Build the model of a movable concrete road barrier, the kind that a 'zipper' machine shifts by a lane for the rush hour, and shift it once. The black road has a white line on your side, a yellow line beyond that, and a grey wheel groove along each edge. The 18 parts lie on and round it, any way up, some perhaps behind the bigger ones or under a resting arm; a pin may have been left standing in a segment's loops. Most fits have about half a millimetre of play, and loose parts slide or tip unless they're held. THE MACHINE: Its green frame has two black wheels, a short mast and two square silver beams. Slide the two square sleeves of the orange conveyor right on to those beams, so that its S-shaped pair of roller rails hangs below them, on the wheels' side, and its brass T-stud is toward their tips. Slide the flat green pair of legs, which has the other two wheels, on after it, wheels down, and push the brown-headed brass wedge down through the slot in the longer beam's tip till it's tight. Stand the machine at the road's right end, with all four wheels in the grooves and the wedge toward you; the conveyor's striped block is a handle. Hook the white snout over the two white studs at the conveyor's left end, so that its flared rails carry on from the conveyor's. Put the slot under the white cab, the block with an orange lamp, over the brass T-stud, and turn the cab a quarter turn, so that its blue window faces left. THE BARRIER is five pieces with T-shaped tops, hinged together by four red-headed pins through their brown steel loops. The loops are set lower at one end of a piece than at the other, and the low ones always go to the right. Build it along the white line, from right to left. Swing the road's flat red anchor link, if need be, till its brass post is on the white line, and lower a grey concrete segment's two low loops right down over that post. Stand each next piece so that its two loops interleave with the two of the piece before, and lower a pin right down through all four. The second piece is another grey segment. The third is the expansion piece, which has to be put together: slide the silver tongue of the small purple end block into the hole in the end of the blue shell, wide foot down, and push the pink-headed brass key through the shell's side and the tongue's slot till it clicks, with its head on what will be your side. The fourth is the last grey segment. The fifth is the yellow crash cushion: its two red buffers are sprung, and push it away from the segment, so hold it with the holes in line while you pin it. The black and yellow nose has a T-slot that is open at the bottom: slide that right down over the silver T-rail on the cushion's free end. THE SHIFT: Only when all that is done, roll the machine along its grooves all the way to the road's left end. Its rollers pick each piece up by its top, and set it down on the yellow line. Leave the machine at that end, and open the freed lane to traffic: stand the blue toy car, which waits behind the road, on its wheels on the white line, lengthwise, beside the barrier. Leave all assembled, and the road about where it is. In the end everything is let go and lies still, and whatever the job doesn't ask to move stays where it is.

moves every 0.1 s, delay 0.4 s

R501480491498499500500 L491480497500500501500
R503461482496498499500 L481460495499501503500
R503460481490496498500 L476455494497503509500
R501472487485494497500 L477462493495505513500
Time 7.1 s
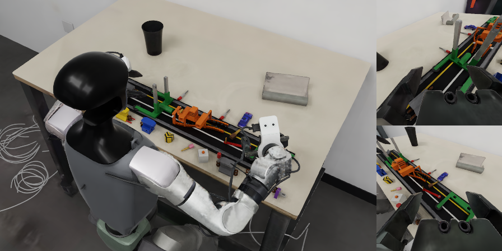C547 R550705428490545589599494515086e525688355 L465713493586545525522511403087e406697440

R501487491480493497500 L478475494493505517500
R502498491478493498500 L480485494492506519500
R504504490477494497500 L480492496491505520500
R505506490476494497500 L478495498492504521500
R505507491483497498500 L483500499494502515500
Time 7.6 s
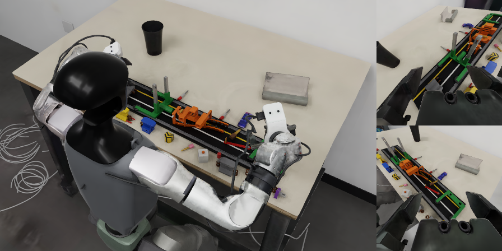C547 R551691423486558580597491523086e529677355 L455698492577560520516513402087e402686443

R506507491484498498500 L484501499494501514500
R505505491485498497500 L485500499495502513500e502479503
R506501493486497496500e502481511 L483496501496501513500e502476503
R506504493490499498500e501484504 L487501500496501509500
R504504494492499499500 L492502498495501507500
